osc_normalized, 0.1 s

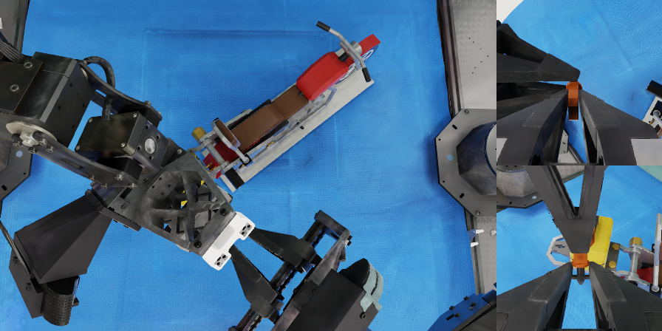R -141 4 273, 58 75 -32, 79 -61 1, 11. L -129 24 293, -31 -43 -85, 53 66 -53, 6. Camera -141 5 675, 19 -3 -98, 1 -100 4

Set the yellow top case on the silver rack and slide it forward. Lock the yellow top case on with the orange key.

[-0.001, -0.003, -0.005, -0.005, 0.004, -0.002, 1.00, -0.002, -0.001, -0.003, 0.009, -0.002, 0.000, 1.00]
